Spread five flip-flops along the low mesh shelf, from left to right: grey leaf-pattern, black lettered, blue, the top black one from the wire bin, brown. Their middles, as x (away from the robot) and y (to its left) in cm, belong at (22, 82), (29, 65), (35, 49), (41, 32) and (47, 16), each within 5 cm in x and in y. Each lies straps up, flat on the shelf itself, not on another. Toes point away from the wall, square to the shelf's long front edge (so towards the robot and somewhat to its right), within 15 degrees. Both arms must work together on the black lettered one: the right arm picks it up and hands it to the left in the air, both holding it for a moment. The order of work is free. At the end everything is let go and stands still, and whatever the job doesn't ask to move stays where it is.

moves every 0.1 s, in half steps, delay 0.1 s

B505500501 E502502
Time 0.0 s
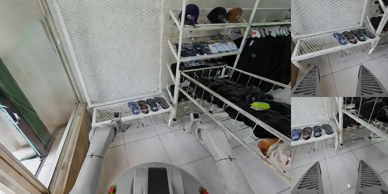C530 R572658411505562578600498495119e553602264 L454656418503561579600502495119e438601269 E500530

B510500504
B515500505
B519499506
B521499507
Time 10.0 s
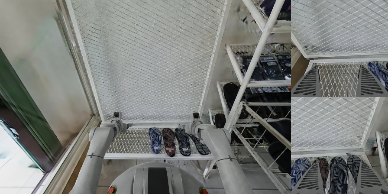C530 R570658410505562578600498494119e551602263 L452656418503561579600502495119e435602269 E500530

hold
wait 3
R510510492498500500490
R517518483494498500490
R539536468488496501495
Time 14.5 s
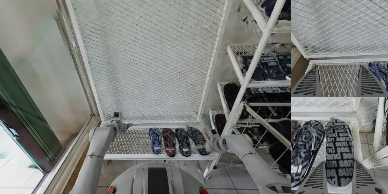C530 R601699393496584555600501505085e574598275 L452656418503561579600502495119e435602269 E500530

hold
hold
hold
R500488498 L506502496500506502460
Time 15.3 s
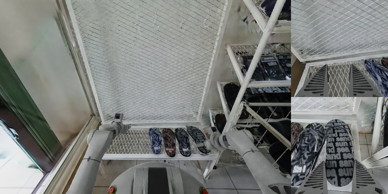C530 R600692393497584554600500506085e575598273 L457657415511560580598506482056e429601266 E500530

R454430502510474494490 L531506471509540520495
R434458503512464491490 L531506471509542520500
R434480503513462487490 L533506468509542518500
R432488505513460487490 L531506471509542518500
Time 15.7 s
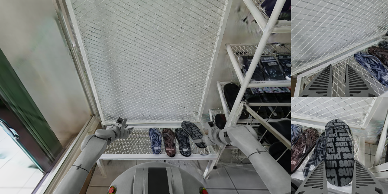C530 R590680394490581558597494525085e580599266 L465657409527557578588519456040e417598263 E500530

R430486507513460487490 L533510468509542520500
R434484509515460487490 L531510471509542520500
R430484509516460489490 L533510468509542518500
R430486507513460487490 L531506473509542518500
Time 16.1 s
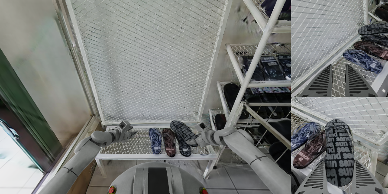C530 R575678396480576562585482550085e585599261 L474659403543557571568531434040e407592264 E500530

R430486509513458487490 L533504472509542518500
R431480513516458489490 L533504476511542520500
R433478515516460489490 L533504476511542520500
R431480513515460487490 L533502476509542518500
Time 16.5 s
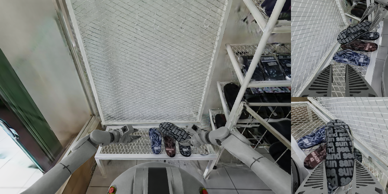C530 R560676397468573560565471570085e588598261 L482661396555559559541543419040e402586269 E500530

R431478515515460487490 L533500476509540518500
R431478515516460489490 L533500478511540518500
R431478515516460489490 L535500478511542516500
R429478515516460489490 L529498483509536514500
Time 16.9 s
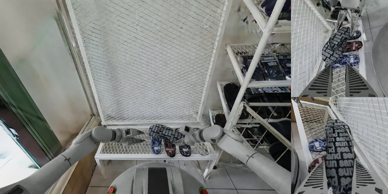C530 R546674398457571557540459582085e590596266 L491662389564563545510551414040e400582277 E500530

R427476517516460489490 L523496487509530514500
R427474517516460489490 L520498489506524510500
R427474517516462491490 L514498493504520508500
R438470511512468493490 L510500496504514506500
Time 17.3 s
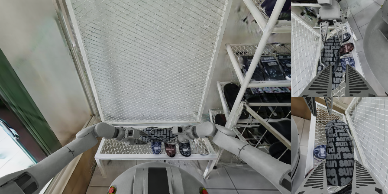C530 R532672399448570550512449585085e589594273 L496662385567566534489554417040e401579284 E500530

R446466504510472494490 L510498498504512506500
R468460493508484496490 L508502496502510504500
R483456485504494500490 L506500498500508502500
R499468482
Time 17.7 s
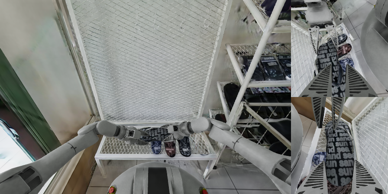C530 R523665399444569545497443582085e588592278 L498662384567567530481555419040e402578287 E500530

R503474484
R501478486
R502482490
R500488496
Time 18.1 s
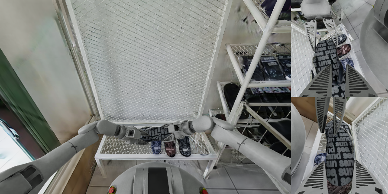C530 R523661396444569545496443582085e592592274 L498662384567568530480555419040e402577287 E500530

R500492500
R500494502
R498494502
R498492502
R498492502
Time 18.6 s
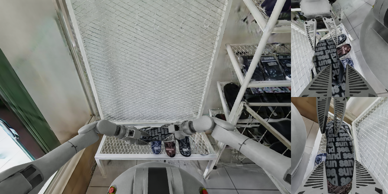C530 R523661395444569545496443582085e592592274 L498662384567568529480555419040e402577287 E500530

R500496502
hold
hold
hold
L500500500500500500460
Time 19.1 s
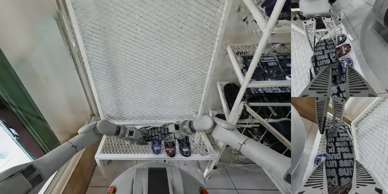C530 R523660395444569545497443582085e592592274 L498662384567568529480555419040e402577287 E500530

L500500500500500500460
L500500500500500500481
L500498502502500500489
L500498502502500500489
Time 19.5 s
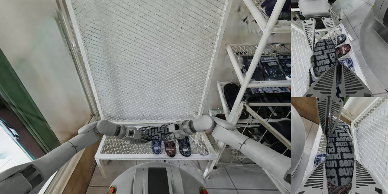C530 R523660396443569545497443582085e592592274 L498663384567568529479555419012e402577287 E500530

L500498502500500500489
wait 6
R498500498500498500526
R500500498500498500526
R500500498500500500523
hold
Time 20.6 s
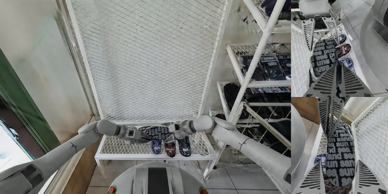C530 R523660395443569545497443582107e592592274 L498662384567568529479555419012e402577288 E500530

hold
hold
hold
R510494496
R520486491
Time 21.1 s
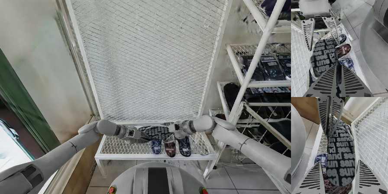C530 R523660395443569545497443582109e593591273 L498662384567568529479555419012e402577287 E500530

R547472482498504500500 L496504504498492498490
R569464471498506500500 L492504506496486496490
R565492473492522504500 L490508510492476492490
R547526476486536511500 L489510517490470490490
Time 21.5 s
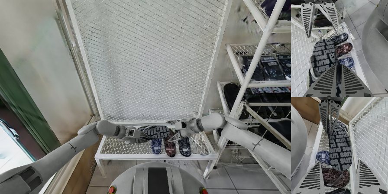C530 R533653393444568548502444583109e599590268 L496663386566567533487554417012e402578286 E500530

R533542480485542513500 L485514517487464489490
R529542483487542513500 L485514519485460487490
R525538485487542513500 L483518517483458487490
R523540483487542515500 L485516517485460487490
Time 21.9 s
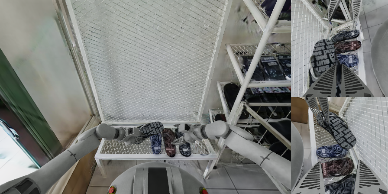C530 R541659390454569557530452582109e598594258 L492664391561565545514546412012e403583280 E500530

R523538485487542515500 L485516517485460485490
R523538485485542515500 L485516519485460485490
R523536487487542515500 L485516519485460487490
R524534489487542515500 L487512519485460487490
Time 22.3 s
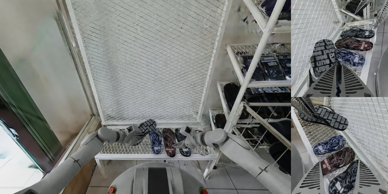C530 R548666388466570563558463573109e591598252 L487667396553565555544535417012e407589274 E500530

R523536485487542515500 L487512521485458485490
R524534489487542515500 L487512521485458485490
R521536487487542515500 L489512521485460485490
R522534489487542515500 L489510523485460485490
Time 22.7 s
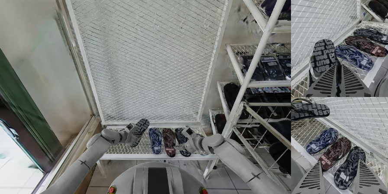C530 R554673386479573565580475554109e580603249 L482670401541566562570521431012e415594272 E500530

R521536487487542515500 L489510523485460485490
R522536489487542515500 L487510525485460485490
R519536487487542515500 L487522525485460487490
R520534489487542517500 L489534525485460487490
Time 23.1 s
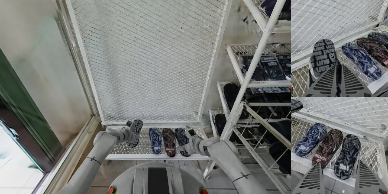C530 R561680384491577563595487529109e566605250 L477673406529569566588508453012e425598273 E500530

R514528493489538515500 L501556514489474488490
R510524496491532512500 L508572508496486492490
R504516500492524510500 L504566506
R504512500494518508500 L504550506
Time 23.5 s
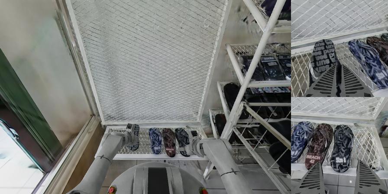C530 R566686382500582558600496505109e554604254 L476685408522572566595500469012e434600275 E500530

R502508502496514506500 L502534506
R502506502496512504500 L500526506
R500504502498510504500 L500518506
R500502502498508502500 L502514506
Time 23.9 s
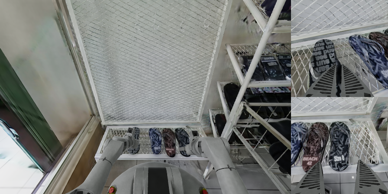C530 R567688381503584555600499496109e549603257 L476693408522572566595499469012e435599277 E500530

L502504506
L502498506
L502496504
R504500502 L502496504
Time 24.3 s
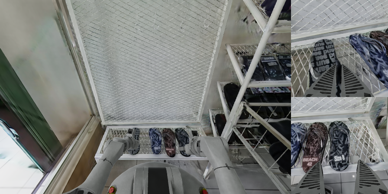C530 R566688381503584554600500493109e547603258 L476695409522572566595499469012e436599277 E500530

L502496504
L502496504
L500496504
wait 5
R500508508500500500496 L500500500500502502530
R501516514 L500500500500502502530
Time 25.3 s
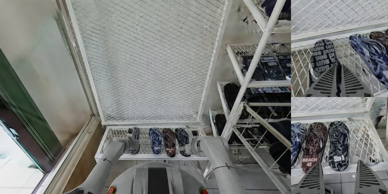C530 R567689382504584554600500493108e547603259 L476694409522572566595500469014e436599278 E500530

R501526526502502500500 L500500500500500500524
R500534534
R498532534 L500488498
R499524530500502502500 L500476496
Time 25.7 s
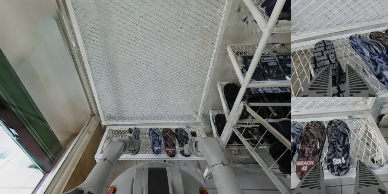C530 R567695386504584554600500492105e547601263 L476693409522572566595500469040e435599277 E500530

R499518526 L495458488
R497514524 L493448484
R495510518 L493452486
R497506514 L493462488
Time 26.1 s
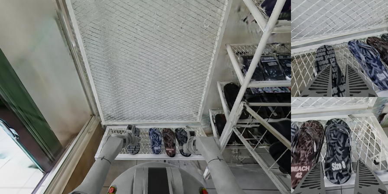C530 R568699390505584554600500491105e547600269 L476684409522571567595500469040e435600274 E500530

R496502510 L493472488
R498500506 L494478490
R498498504 L496484492
L496488492
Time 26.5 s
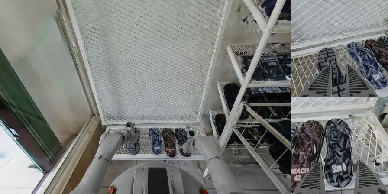C530 R568699392505584554600500491105e547599270 L476677408522571567595500469040e434601273 E500530

L496496494
L496502494
L496504494
L496504496
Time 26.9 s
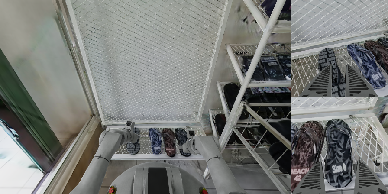C530 R567699392504584554600501491105e547599270 L476676407522571567595500469040e434601272 E500530

L496506496
L498506496
L498504496
L498504496
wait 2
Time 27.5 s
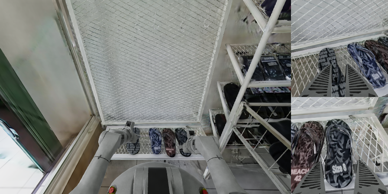C530 R567699392504584554600501491105e547599270 L475676407522572566595500469040e433601272 E500530

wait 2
R500500500500500500460
R500500500500500500460
R500500500500500500460
R500500500500500500460
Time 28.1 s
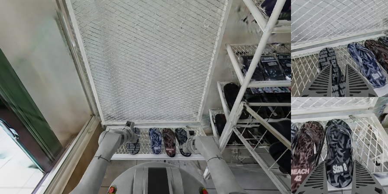C530 R567699392504584554600501491084e547599270 L475676407522572566595500469040e433601272 E500530

R500500500500500500460
R500500500500500500460
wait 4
R500488500 L504498498502506502500
R500474500 L508496494504512504500
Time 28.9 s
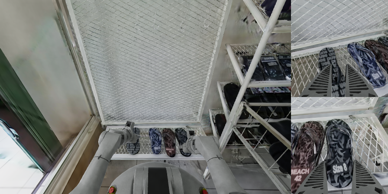C530 R567699392504584554600501491084e547599270 L475677406522572566595500468040e433601272 E500530

R498444496500498498490 L514490491508520508500
R494420492 L516486489510528510500
R478424499506480494490 L515484485513534511500
R468440501510466490490 L513484483515536513500
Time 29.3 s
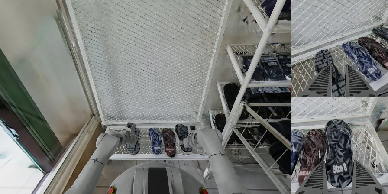C530 R566686393503583556600501494084e548600268 L479675404529570565588506454040e427599271 E500530

R472470497509460486490 L517484481515538513500
R474488499509460484490 L517484481515538513500
R472492501511458483490 L517484483515538513500
R472492503513458483490 L519484481515538513500
